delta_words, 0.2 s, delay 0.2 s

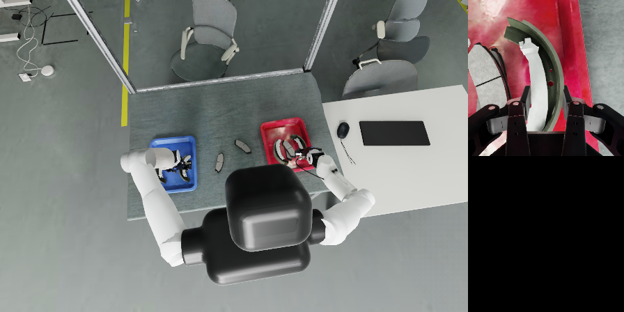R 352 1220 511, -5 84 55, 99 0 10, 39. L -301 1225 397, 0 100 0, 99 0 14, 58. Camera 1260, -2 93 36, 100 2 0

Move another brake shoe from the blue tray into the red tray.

R left 3 down 11 near 1 tipaway 0 open 10 L right 1 down 13 tipaway 0 close 4
